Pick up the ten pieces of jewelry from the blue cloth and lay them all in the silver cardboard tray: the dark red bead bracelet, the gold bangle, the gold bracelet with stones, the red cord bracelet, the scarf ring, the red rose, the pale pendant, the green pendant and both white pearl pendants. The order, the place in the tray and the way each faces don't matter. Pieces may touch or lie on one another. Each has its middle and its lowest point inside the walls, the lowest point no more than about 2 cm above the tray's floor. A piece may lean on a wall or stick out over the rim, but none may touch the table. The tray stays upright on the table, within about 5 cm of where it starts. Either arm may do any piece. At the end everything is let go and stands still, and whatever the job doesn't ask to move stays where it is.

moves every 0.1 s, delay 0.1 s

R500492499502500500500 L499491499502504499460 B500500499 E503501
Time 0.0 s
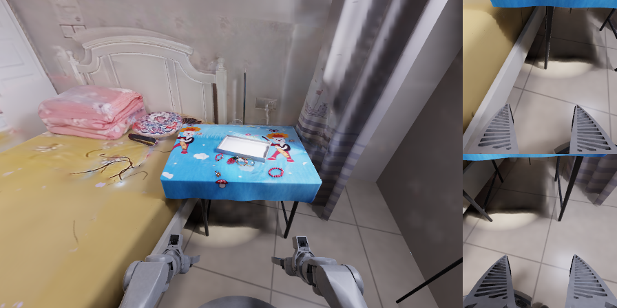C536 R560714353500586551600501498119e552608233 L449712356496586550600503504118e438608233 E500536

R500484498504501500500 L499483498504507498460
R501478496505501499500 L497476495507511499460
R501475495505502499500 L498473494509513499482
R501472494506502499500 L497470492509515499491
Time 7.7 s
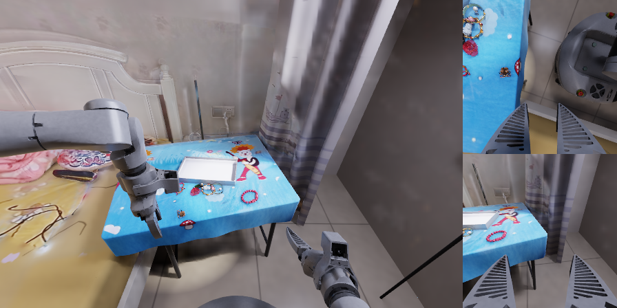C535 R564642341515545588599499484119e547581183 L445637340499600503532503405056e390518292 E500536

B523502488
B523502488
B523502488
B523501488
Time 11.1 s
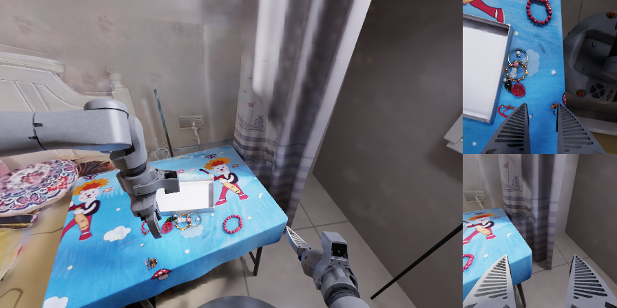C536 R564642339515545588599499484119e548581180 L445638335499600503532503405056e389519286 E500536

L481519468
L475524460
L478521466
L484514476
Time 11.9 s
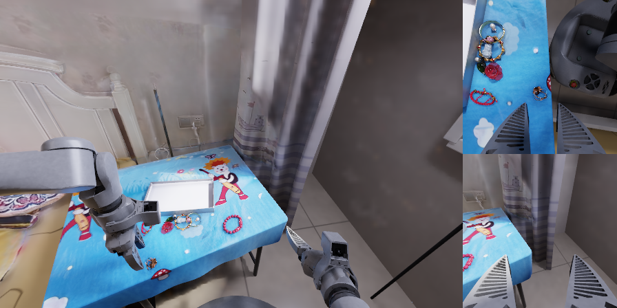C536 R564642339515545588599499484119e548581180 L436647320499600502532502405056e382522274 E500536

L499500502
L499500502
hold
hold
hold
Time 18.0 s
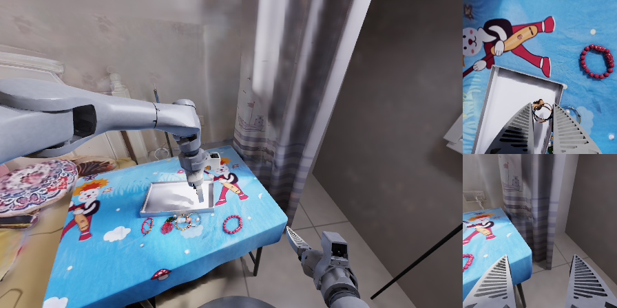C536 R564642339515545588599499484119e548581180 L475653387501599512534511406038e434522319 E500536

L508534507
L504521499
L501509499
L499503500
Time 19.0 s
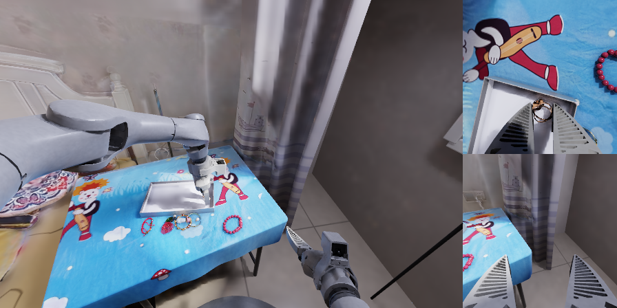C536 R564642339515545588599499484119e548581180 L477663389501599511533510406038e443529321 E500536

hold
L500500500500500500514
L500499500500500500513
L500490500500500500512
L500481500
L508471489
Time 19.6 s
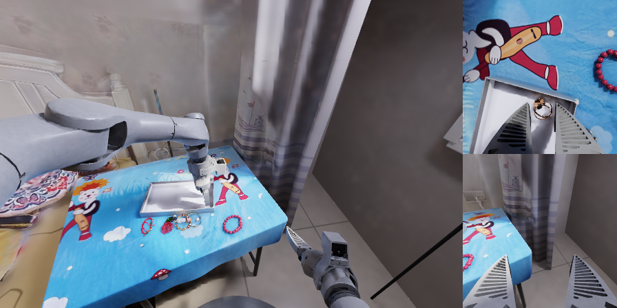C536 R564641339515545588599499484119e548581180 L477659388500599511532511406048e441526320 E500536

L517466477
L528476462498500499500
L534490452497500500500
L537499446496500501500
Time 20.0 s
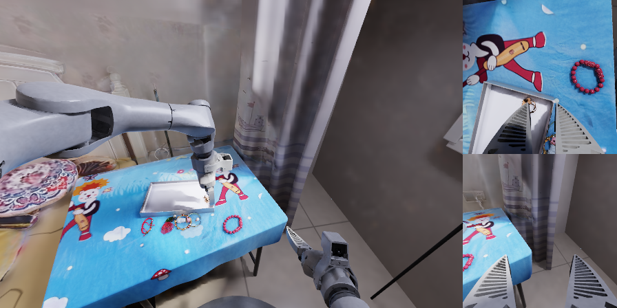C536 R564641339515545588599499484119e548581180 L489651374500599510533509406048e437523320 E500536

L536503443495500501500
L533504447495501500500
L529505452495501501500e515500502
L522502466496501501500e517493502
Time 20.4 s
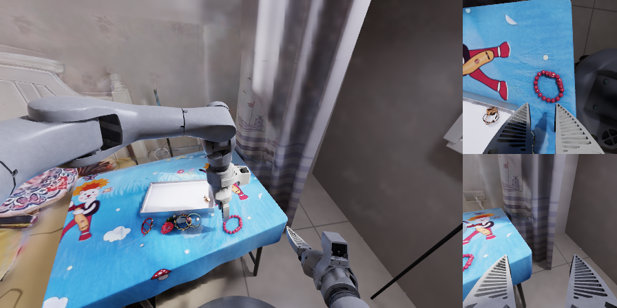C536 R564642339515545588599499484119e548581180 L500653356499600504533504406048e439525320 E500536

L517497481
L509498491
L504499494
L502499496
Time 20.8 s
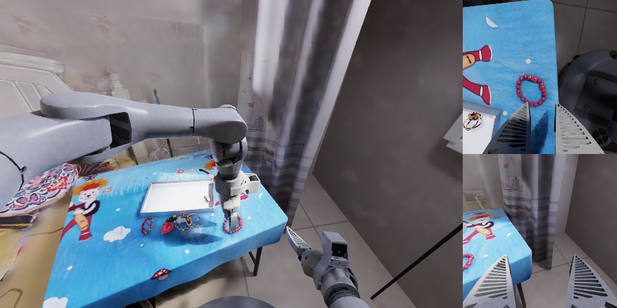C536 R564642339515545588599499484119e548581180 L503652352499600504532504405048e442525321 E500536

L502499496
L502499496
L502499496
L502499497
L501499498
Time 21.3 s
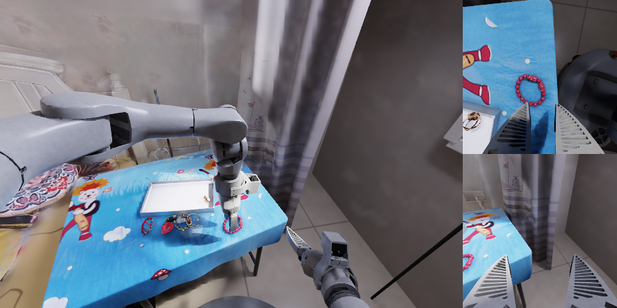C536 R564642339515545588599499484119e548581180 L504652351499600504532504405048e442525321 E500536

hold
hold
hold
hold
L506503503499499500486
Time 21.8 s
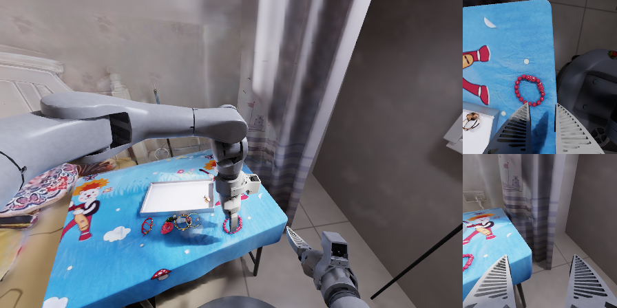C536 R564642339515545588599499484119e548581180 L504652351499600503532503405048e443525321 E500536

L512506506499499500486
L508508507501500500493
L503507504e511490500
L499508503e511487500
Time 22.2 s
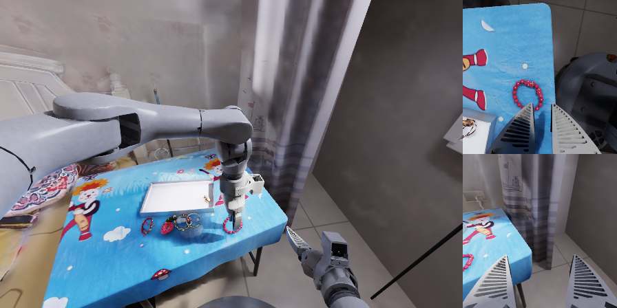C536 R564642339515545588599499484119e548581180 L506656350499600501533501406033e447524321 E500536

L502502509
L502504506
L500506503
L499507502e512491499
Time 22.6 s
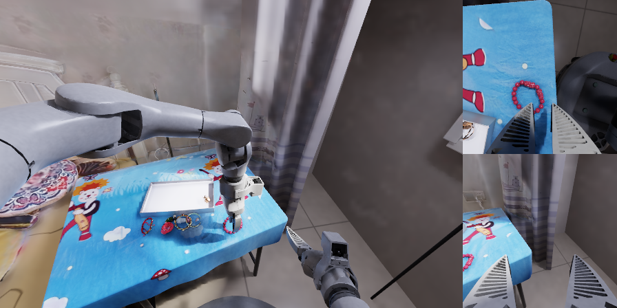C536 R564642339515545588599499484119e548581180 L507658351499600501533502406033e450521321 E500536

L498507503e513488499
L503501508
L502503506
L500505502
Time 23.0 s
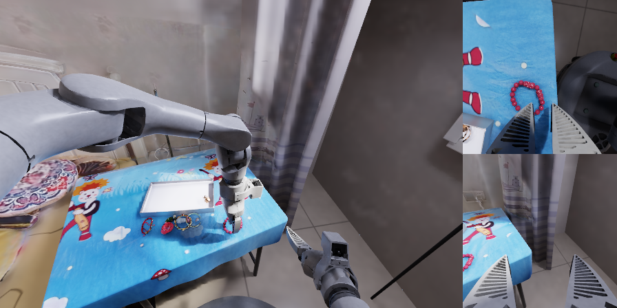C536 R564642339515545588599499484119e548581180 L507659352499600502533502406033e453519321 E500536

L499506501e510495499
L499506502e511493499
L502501506
L501501504
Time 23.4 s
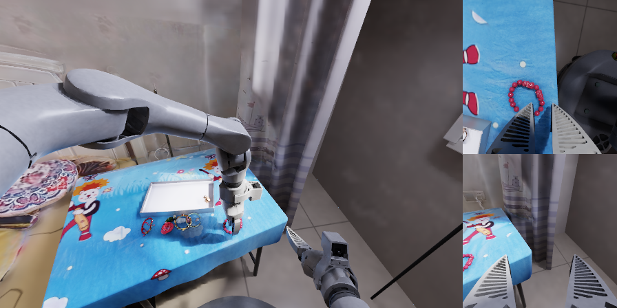C536 R564642339515545588599499484119e548581180 L507661352499600502533502405033e455519320 E500536

L499503502
L500507501
L499511501e509502499
L499511502e510501499
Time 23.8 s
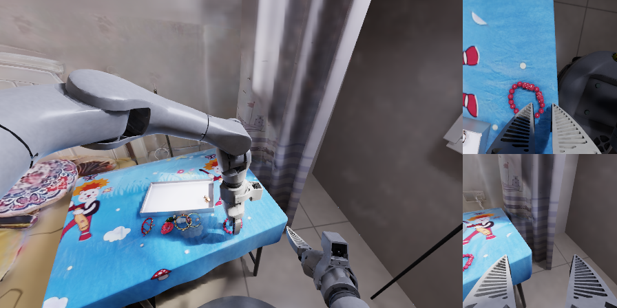C536 R564642339515545588599499484119e548581180 L506664351499600502533502406033e456519320 E500536

L502507504
L501505502
L499505501
L499503502
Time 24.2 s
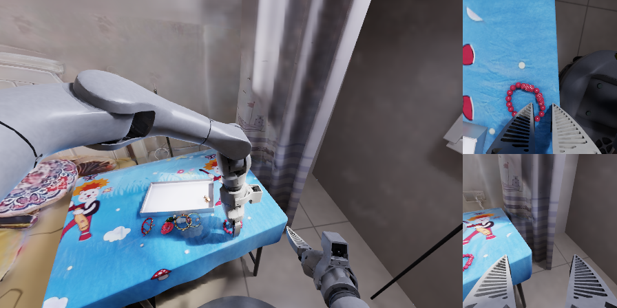C536 R564642339515545588599499484119e548581180 L507665352500600502533502406033e458520320 E500536

L499502502
L499502502
L499502502
L498501502
L498501502
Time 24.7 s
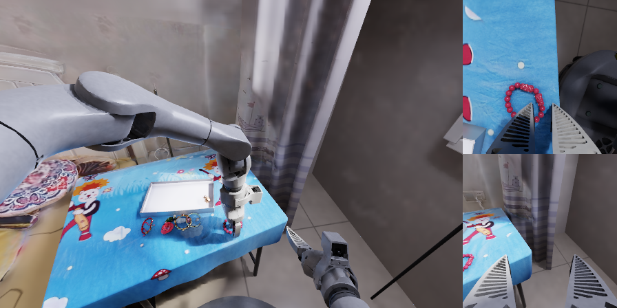C536 R564642339515545588599499484119e548581180 L507666352499600502533503406033e458520320 E500536

L499500502
L499500502
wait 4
L500500501500500500467
L500500500500500500467
L500500500499500500485
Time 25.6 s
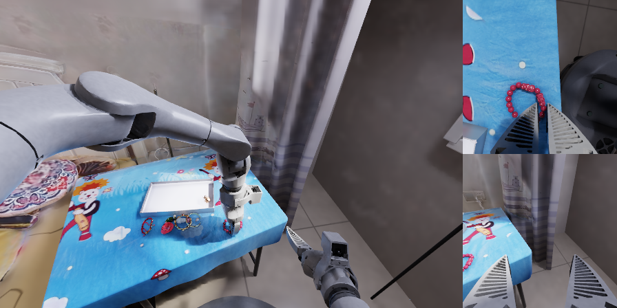C536 R564642339515545588599499484119e548581180 L507666352499600503533503406012e458520320 E500536

L500500499499500500488
L500500499500500500488
L501500499500500500488
L501490499
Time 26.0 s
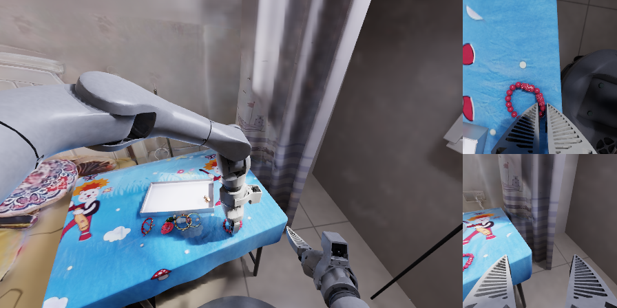C536 R564642339515545588599499484119e548581180 L507666353499600503532503405012e458519320 E500536

L501480499
L500465500
L499456501
L489459512
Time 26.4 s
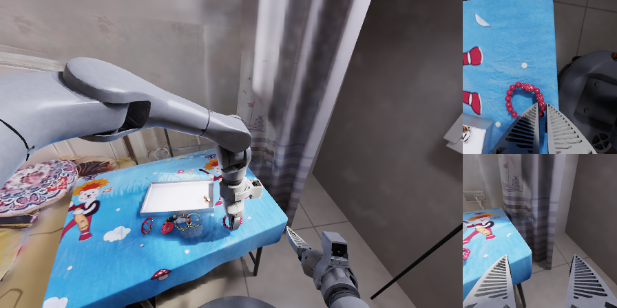C536 R564642339515545588599499484119e548581180 L506653353500600502532502405012e455512319 E500536

L480466521501501500490
L469480531503504501490
L467491534503506500490
L467497534503509500490
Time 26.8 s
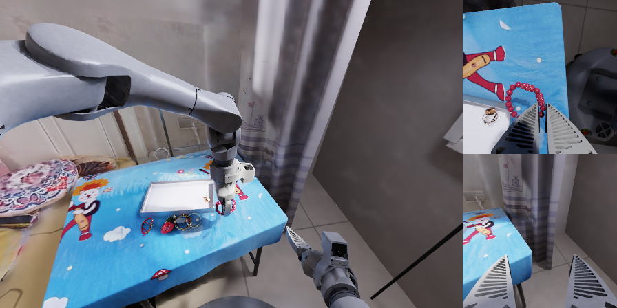C536 R564642339515545588599499484119e548581180 L494647363499600504526504403012e450505318 E500536

L468497534504510500490
L469497534504511500490
L469497534504511500490
L469497535504511500490
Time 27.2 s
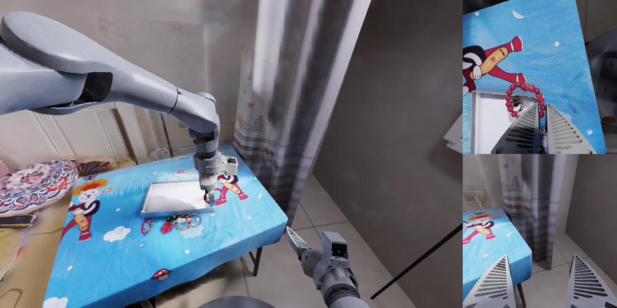C536 R564642339515545588599499484119e548581180 L483647374499600509512509401012e446504318 E500536

L468497535504511500490
L468499534504511500490
L468501533504510500490
L475516525503508500490e488521503
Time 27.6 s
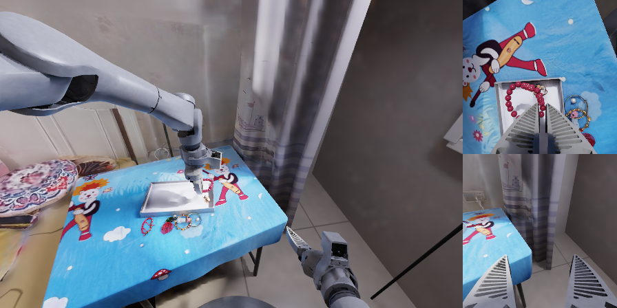C536 R564642339515545588599499484119e548581180 L470646388500599515496515401012e442507318 E500536

L481531517502506500490e493531506
L492542503
L499544497
L503531496
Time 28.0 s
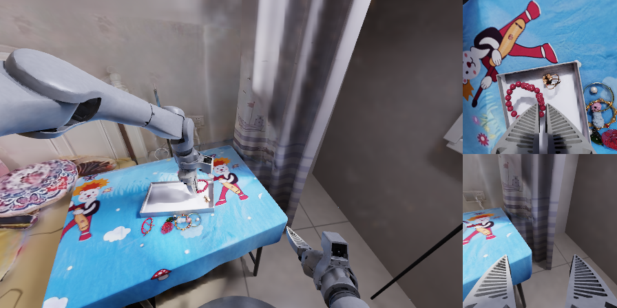C536 R564642339515545588599499484119e548581180 L465660392501599517492517402012e441516320 E500536

L503518497
L502507500
L502502501
L502500502
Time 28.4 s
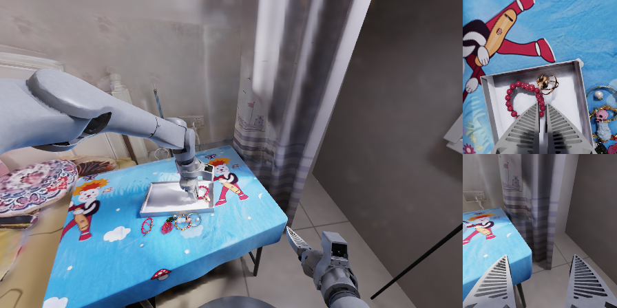C536 R564642339515545588599499484119e548581180 L465665391501599516492516402012e442521320 E500536

L502499502
L501500501
hold
hold
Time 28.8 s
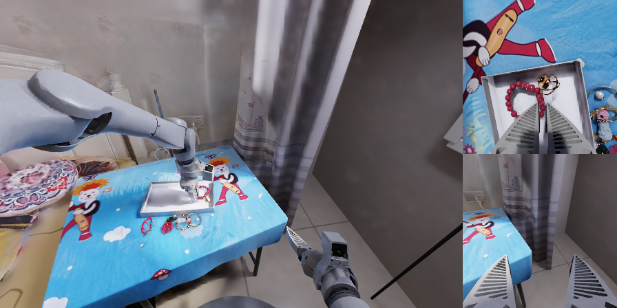C536 R564642339515545588599499484119e548581180 L465665391501599516491516402012e443521320 E500536

hold
L500499500500500500514
L500499500500500500512
L500489500500500500511
L500480500
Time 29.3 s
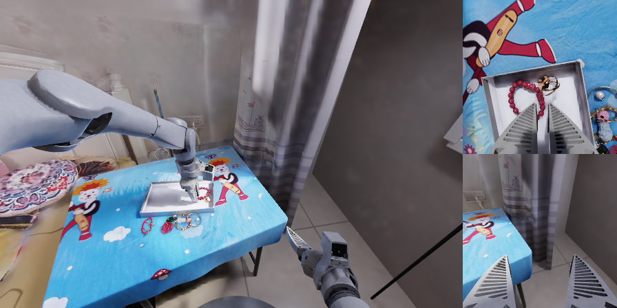C536 R564642339515545588599499484119e548581180 L466663391501599516491516402022e442518320 E500536

L500469487499493499500
L501463472497486499500
L503474454495481499500
L503489442495479499500
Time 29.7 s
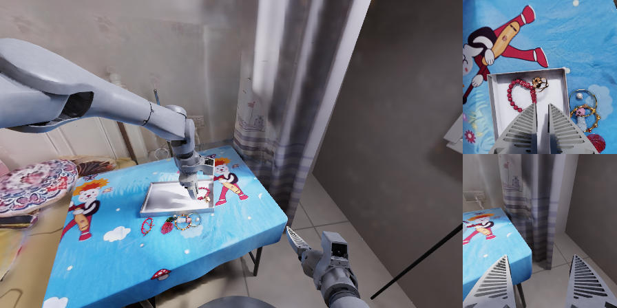C536 R564642339515545588599499484119e548581180 L468652378500599512510512401022e435510317 E500536

L501499439494478500500e470498492
L500500445493477500500e471507493
L496505454493479500500
L495505466494483500500
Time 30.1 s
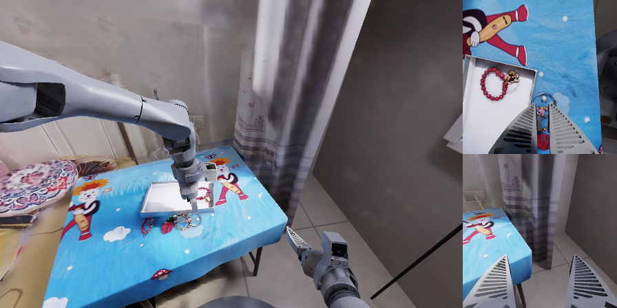C536 R564642339515545588599499484119e548581180 L469651363499600506536506407022e428508315 E500536

L497503482496491500500
L497503491498497500500
L499501496
L500500496
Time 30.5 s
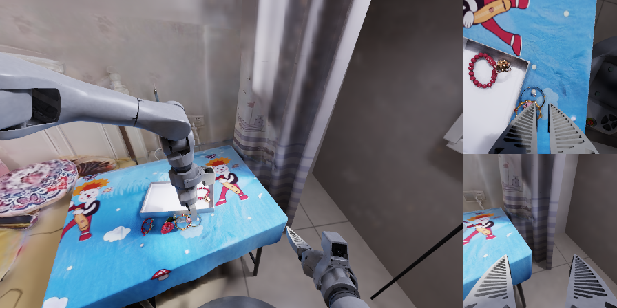C536 R564642339515545588599499484119e548581180 L468652359499600503543504410022e425510315 E500536

L501500496
L501500496
L500500497
hold
